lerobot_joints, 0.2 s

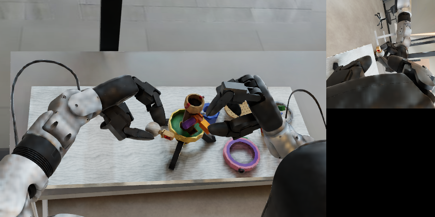R joints -38 -34 44 20 -4 -51 -27, 270 13 235, -24 93 -29, 20 34 92, 28, tips -20 80 124, -18 115 115, -53 60 56. L joints -45 74 -50 -3 -49 2 -25, 272 102 200, -47 -72 -51, 83 -56 4, 24, tips 2 66 127, 2 98 131, 42 40 58. Camera -135 202 780, 61 -16 -78, -8 -99 14
{"right_j1.pos": -38.4, "right_j2.pos": -34.0, "right_j3.pos": 43.8, "right_j4.pos": 20.0, "right_j5.pos": -4.5, "right_j6.pos": -50.7, "right_j7.pos": -27.4, "right_grip.pos": 29, "right_thumb_x.pos": -20.5, "right_thumb_y.pos": 80.1, "right_thumb_z.pos": 124.0, "right_index_x.pos": -18.2, "right_index_y.pos": 115.0, "right_index_z.pos": 115.3, "right_middle_x.pos": -53.4, "right_middle_y.pos": 59.9, "right_middle_z.pos": 56.5, "left_j1.pos": -45.1, "left_j2.pos": 74.4, "left_j3.pos": -50.5, "left_j4.pos": -3.3, "left_j5.pos": -48.8, "left_j6.pos": 1.9, "left_j7.pos": -24.8, "left_grip.pos": 26, "left_thumb_x.pos": 2.1, "left_thumb_y.pos": 66.0, "left_thumb_z.pos": 127.3, "left_index_x.pos": 1.6, "left_index_y.pos": 97.6, "left_index_z.pos": 130.5, "left_middle_x.pos": 42.3, "left_middle_y.pos": 40.4, "left_middle_z.pos": 58.4}

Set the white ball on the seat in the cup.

{"right_j1.pos": -42.0, "right_j2.pos": -32.7, "right_j3.pos": 46.1, "right_j4.pos": 21.5, "right_j5.pos": 1.2, "right_j6.pos": -51.1, "right_j7.pos": -22.8, "right_grip.pos": 34, "right_thumb_x.pos": -20.5, "right_thumb_y.pos": 80.1, "right_thumb_z.pos": 124.0, "right_index_x.pos": -18.2, "right_index_y.pos": 115.0, "right_index_z.pos": 115.3, "right_middle_x.pos": -53.3, "right_middle_y.pos": 59.9, "right_middle_z.pos": 56.4, "left_j1.pos": -46.2, "left_j2.pos": 71.7, "left_j3.pos": -49.7, "left_j4.pos": 0.1, "left_j5.pos": -51.2, "left_j6.pos": 0.6, "left_j7.pos": -28.8, "left_grip.pos": 0, "left_thumb_x.pos": 2.1, "left_thumb_y.pos": 66.0, "left_thumb_z.pos": 127.3, "left_index_x.pos": 1.6, "left_index_y.pos": 97.8, "left_index_z.pos": 130.6, "left_middle_x.pos": 42.3, "left_middle_y.pos": 40.4, "left_middle_z.pos": 58.4}
